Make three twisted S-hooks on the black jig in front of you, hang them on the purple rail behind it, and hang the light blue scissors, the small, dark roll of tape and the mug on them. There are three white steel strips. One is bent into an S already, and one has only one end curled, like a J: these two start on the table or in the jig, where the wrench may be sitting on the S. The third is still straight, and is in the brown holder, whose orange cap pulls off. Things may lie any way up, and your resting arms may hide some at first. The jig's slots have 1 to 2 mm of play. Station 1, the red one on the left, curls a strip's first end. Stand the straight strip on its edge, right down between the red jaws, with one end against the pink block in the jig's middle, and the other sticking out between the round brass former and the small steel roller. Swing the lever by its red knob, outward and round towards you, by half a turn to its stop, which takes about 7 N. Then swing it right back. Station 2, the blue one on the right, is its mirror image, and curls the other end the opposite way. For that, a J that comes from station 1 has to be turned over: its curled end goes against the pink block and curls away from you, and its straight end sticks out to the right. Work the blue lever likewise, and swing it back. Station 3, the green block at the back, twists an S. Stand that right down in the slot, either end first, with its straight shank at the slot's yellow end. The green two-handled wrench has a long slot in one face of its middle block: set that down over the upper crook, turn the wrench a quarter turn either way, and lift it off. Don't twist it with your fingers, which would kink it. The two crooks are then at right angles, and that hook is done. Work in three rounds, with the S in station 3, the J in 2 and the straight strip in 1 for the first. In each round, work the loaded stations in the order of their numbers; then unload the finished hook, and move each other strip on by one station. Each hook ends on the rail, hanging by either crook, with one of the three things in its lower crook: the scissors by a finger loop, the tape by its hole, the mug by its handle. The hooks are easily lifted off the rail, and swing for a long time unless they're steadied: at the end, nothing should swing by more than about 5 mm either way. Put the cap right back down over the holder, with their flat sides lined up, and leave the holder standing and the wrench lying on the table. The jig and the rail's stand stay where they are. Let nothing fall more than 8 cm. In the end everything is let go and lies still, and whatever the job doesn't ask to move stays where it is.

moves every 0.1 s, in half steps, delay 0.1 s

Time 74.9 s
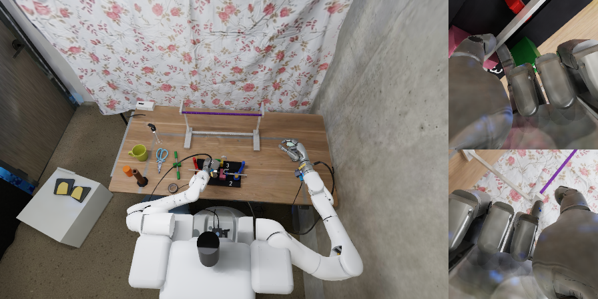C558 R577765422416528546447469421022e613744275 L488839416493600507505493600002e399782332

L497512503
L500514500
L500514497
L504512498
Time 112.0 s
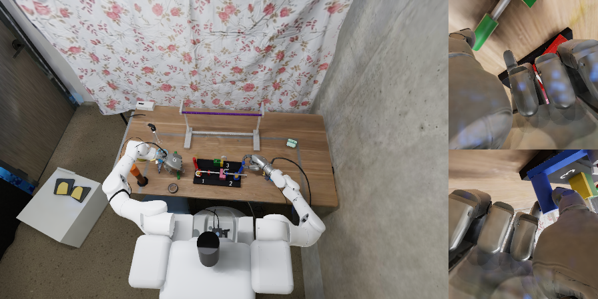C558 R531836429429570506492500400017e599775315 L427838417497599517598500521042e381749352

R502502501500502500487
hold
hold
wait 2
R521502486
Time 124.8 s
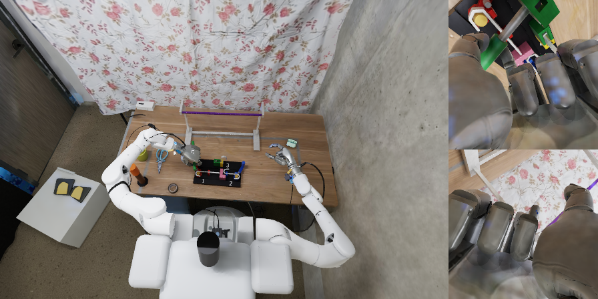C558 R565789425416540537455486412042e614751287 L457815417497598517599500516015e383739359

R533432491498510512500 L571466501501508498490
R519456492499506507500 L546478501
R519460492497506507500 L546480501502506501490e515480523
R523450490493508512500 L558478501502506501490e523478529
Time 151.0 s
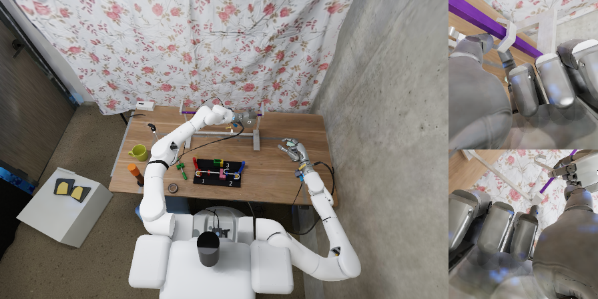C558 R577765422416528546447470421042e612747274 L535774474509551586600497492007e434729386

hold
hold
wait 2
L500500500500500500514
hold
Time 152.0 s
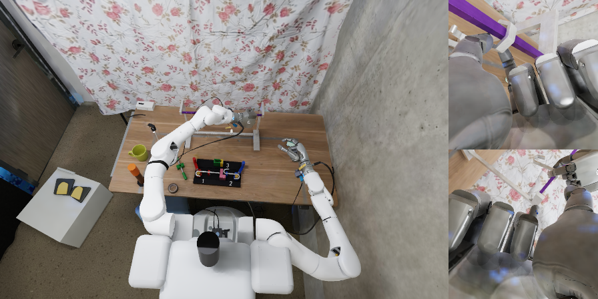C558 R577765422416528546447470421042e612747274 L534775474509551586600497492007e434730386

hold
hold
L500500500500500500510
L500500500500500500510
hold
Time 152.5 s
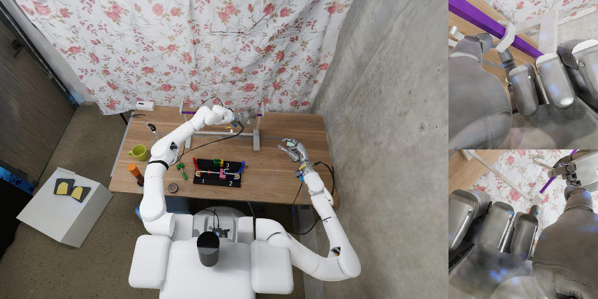C558 R577765422416528546447470421042e612747274 L534775474509551586600497492010e434730386

hold
hold
hold
L500500500500500500517
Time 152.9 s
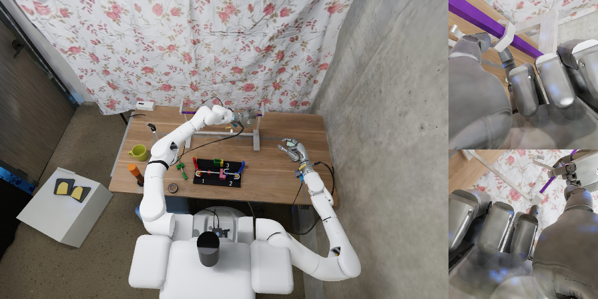C558 R577765422416528546447470421043e612747274 L534775474509551586600497492011e434730386

L500500500500500500517
L500500500500500500508
hold
hold
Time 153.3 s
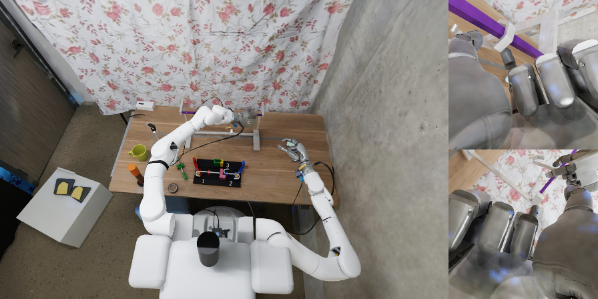C558 R577765422416528546447470421043e612747274 L534775474509551586600497492027e433730386

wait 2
L499490482
L498480465
L498472455
L497472456
L491482467495494493500
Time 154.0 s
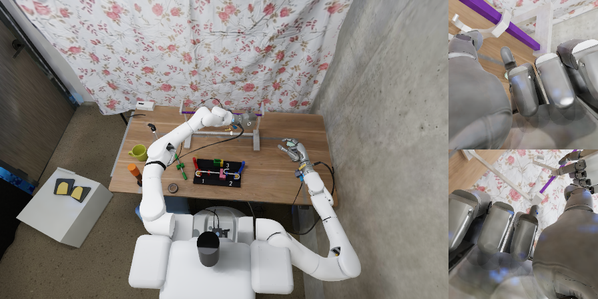C558 R577765422416528546447470421043e612747274 L533771468508551586600497492027e429731385

L484490475492488488500
L463500473488480483500
L447502467484474479500
L434508470484476479500
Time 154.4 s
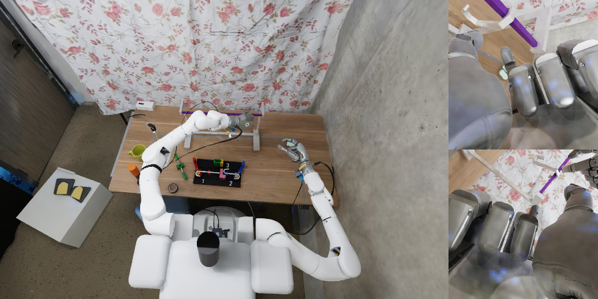C558 R577765422416528546447470421043e612747274 L528768462504556583599488504027e421737383

L430510475487478482500
L435512478489480486500
L435514478489484488500
L431514480490484487500
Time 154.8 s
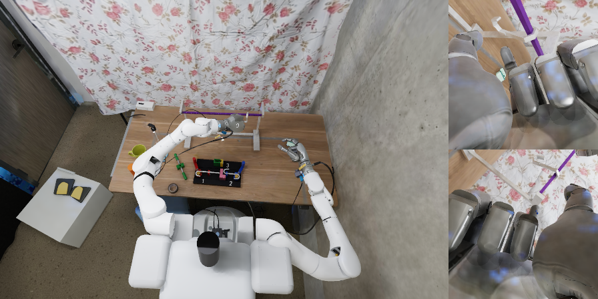C558 R577765422416528546447470421043e612747274 L516770457499564577595477521027e409746376

L426516484490482487500
L449514487492488491500
L449514487493490492500
L440512485492488491500
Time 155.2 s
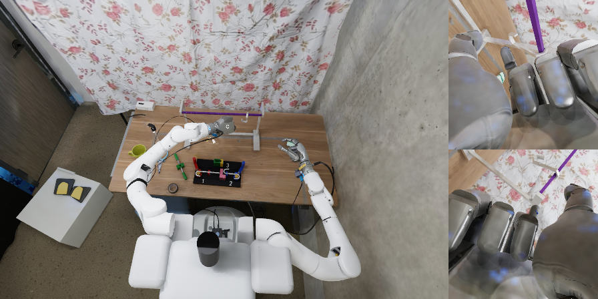C558 R577765422416528546447470421043e612747274 L504772455496568573590471531027e399751368

L424518485490484490500
L448514489493488492500
L448516489492490494500
L440516485492490491500
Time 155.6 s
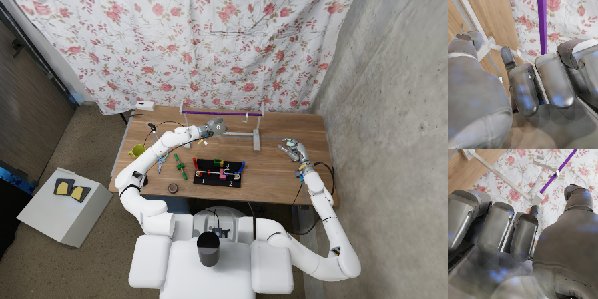C558 R577765422416528546447470421043e612747274 L492774452495572569585468541027e391753360

L424518490492486491500
L446516490495490493500
L449516490495490493500
L442516486492490491500
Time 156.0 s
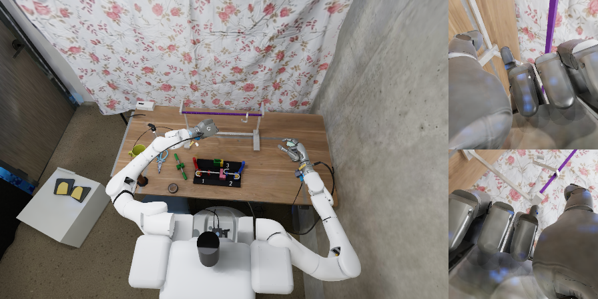C558 R577765422416528546447470421043e612747274 L480776450494576565580464549027e383752351

L426520487492488491500
L445516492494490495500
L446520490494490495500
L440518488493490492500
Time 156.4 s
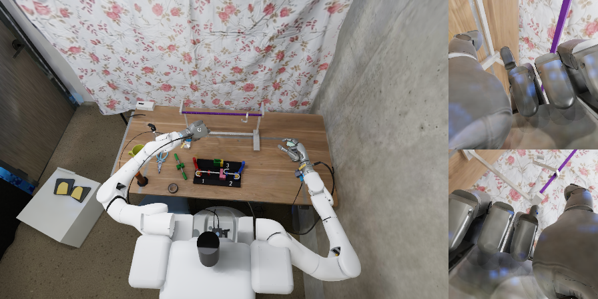C558 R577765422416528546447470421043e612747274 L469779449494579561574462556027e377749343

L425522488491488492500
L448518491494492495500e485496465
L447520493494490495500e488502464
L440522488492488491500
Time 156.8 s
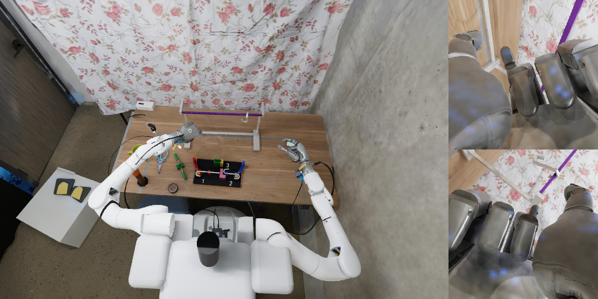C558 R577765422416528546447470421043e612747274 L457781447494582557568461562027e372745335

L424526490492486491500
L445522492494492495500
L445524492493492497500e497514469
L439522489492490494500e499524463
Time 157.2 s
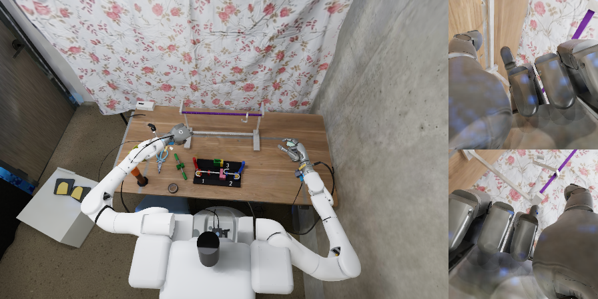C558 R577765422416528546447470421043e612747274 L446785446495585553561461568027e369741328

L425524491492486491500
L448520491493490492500
L446524490492490494500e504532473
L439524489492490491500e507546469
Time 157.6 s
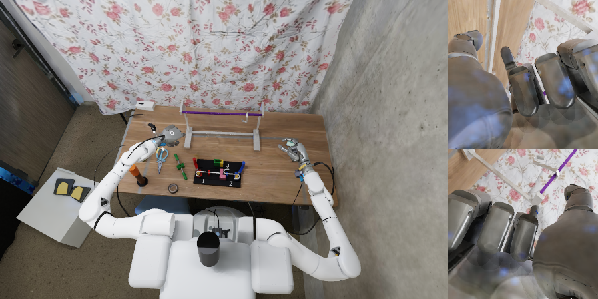C558 R577765422416528546447470421043e612747274 L434788444496587549554461574027e368744322

L427522492492486488500
L447514496493490492500
L449516493495490493500
L441520491495488491500e506528479
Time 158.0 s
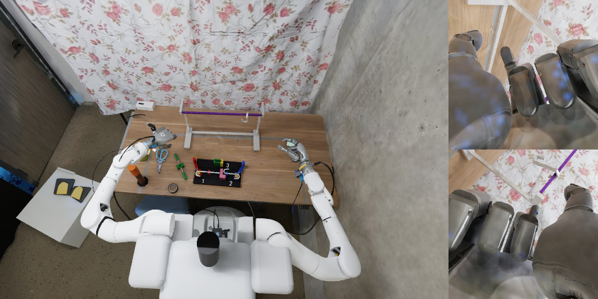C558 R577765422416528546447470421043e612747274 L423791443497590544547462580027e369749317

L428526491492486488500e508530481
L450518495493490492500
L448514497493490492500
L441518494493488489500
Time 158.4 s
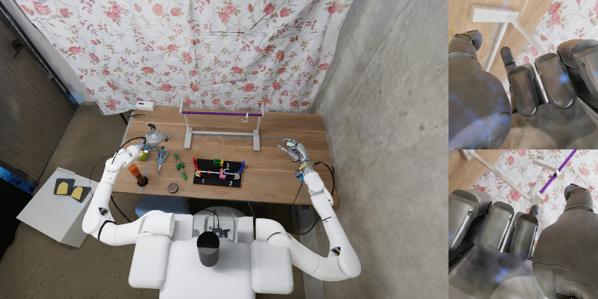C558 R577765422416528546447470421043e612747274 L412795441499592540538463585027e370752314

L427526495492484488500
L450518495493490492500
L450518495493490492500
L443520495493488489500
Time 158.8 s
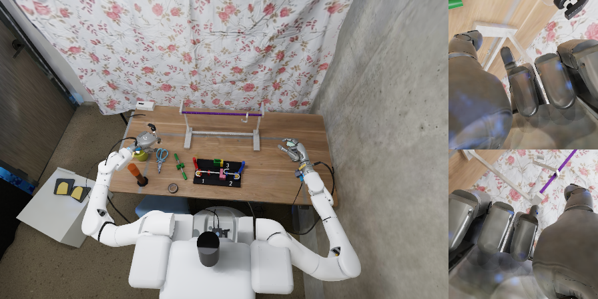C558 R577765422416528546447470421043e612747274 L400799440502593535529465589027e370753313

L427526495490484490500
L450520495493488492500
L451520497493488492500
L446524497492486488500
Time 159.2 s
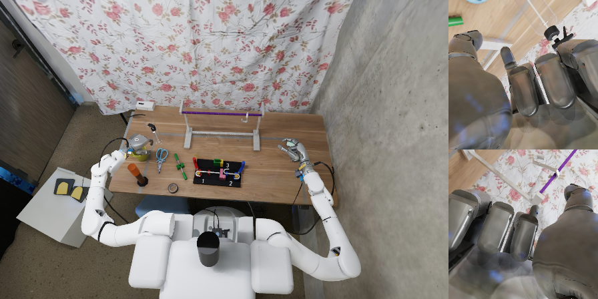C558 R577765422416528546447470421043e612747274 L389804439505595531519469593027e370753313

L430530498489482486500
L454518499492488491500
L453520501492486491500
L452524499490484487500
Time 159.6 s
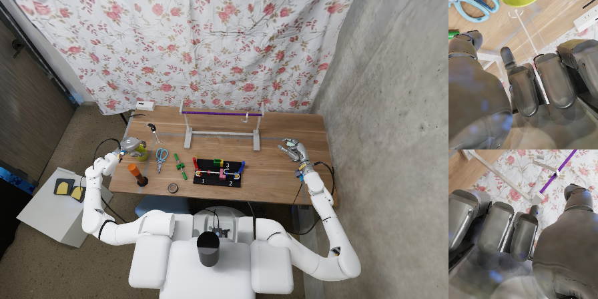C558 R577765422416528546447470421043e612747274 L378809439510596525507474596027e370753315

L447530499490482487500
L469516500495488491500
L478514502495490491500
L480516502493488489500
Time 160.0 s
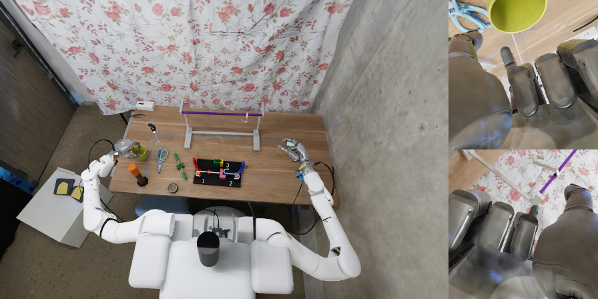C558 R577765422416528546447470421043e612747274 L369813438515597521495480598027e371754318

L480518502492488491500
L486514502495490493500
L487510503497492495500
L493508502497494495500
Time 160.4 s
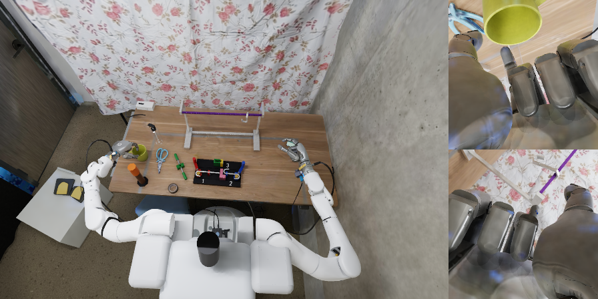C558 R577765422416528546447470421043e612747274 L366817438519597518487485598027e372755319

L493508502497494495500
L495508503496492492500
L495512503496490492500
L496510502497492495500
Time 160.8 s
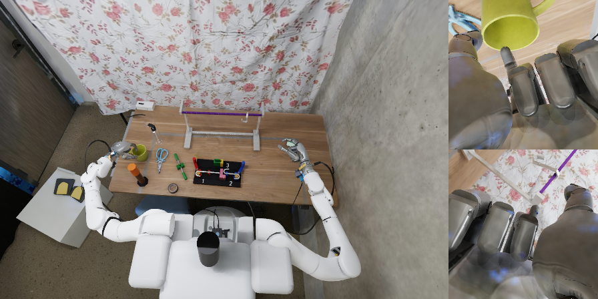C558 R577765422416528546447470421043e612747274 L364818438522596516481488597027e372756320

L500506500
hold
hold
hold
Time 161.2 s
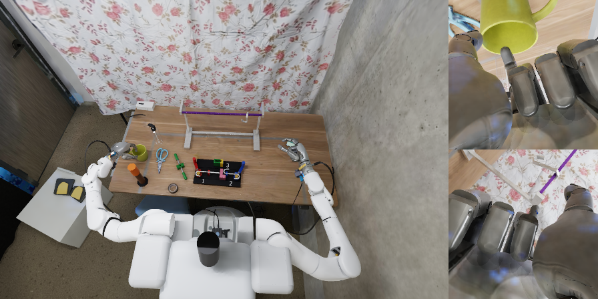C558 R577765422416528546447470421043e612747274 L364820438523596515478490597027e373757319

L507514501
L512526502498498499500
L512530502
L510520503
L507514503
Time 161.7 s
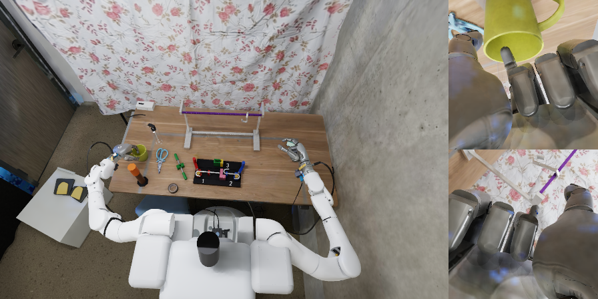C558 R577765422416528546447470421043e612747274 L365824438523596514478491597027e374759319

L506512505
L506514505
L506512505
L505512504
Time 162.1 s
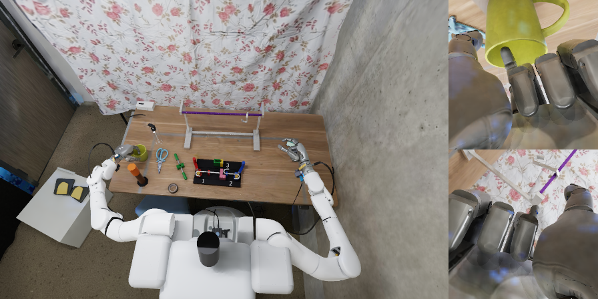C558 R577765422416528546447470421043e612747274 L366827439523596514477491597027e375760320

L505512504
L505508504
L503502503501498498471
L502498504501498498471
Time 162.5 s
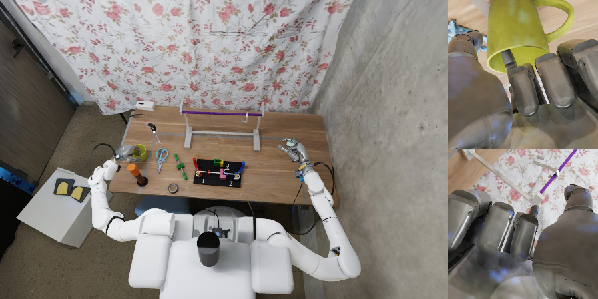C558 R577765422416528546447470421043e612747274 L366830439524596514477491597016e375761321

hold
hold
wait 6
L500484500
L500468500
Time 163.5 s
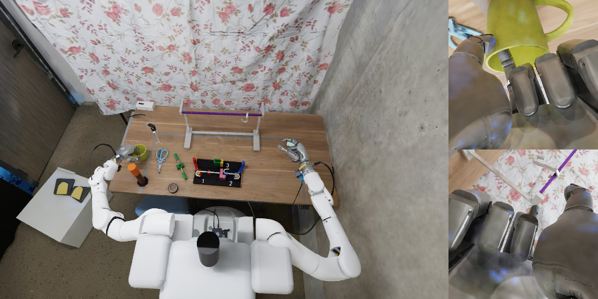C558 R577765422416528546447470421043e612747274 L367829439524596515477491597002e375761321

L496436499
L494416498
L509412482504508514500
L526420464508516525500
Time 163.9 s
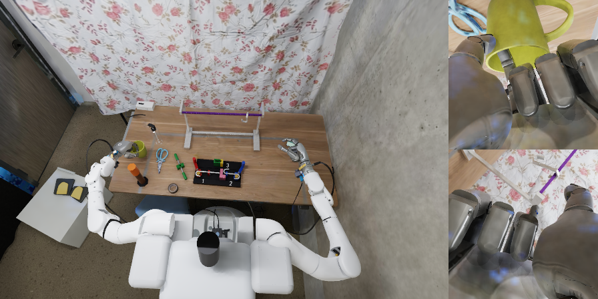C558 R577765422416528546447470421043e612747274 L367816439524596516477490597002e373757316

L550444461509520528500
L559464468508520525500
L557474477508518519500
L558478488510516516500
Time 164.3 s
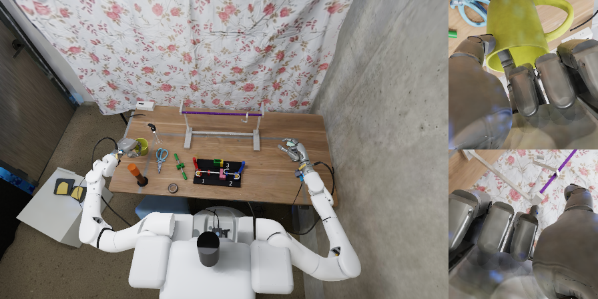C558 R577765422416528546447470421043e612747274 L377805434509598520492481598002e370753305

L566480494512516517500
L569482494513518516500
L571482498513518516500
L571486501513518516500
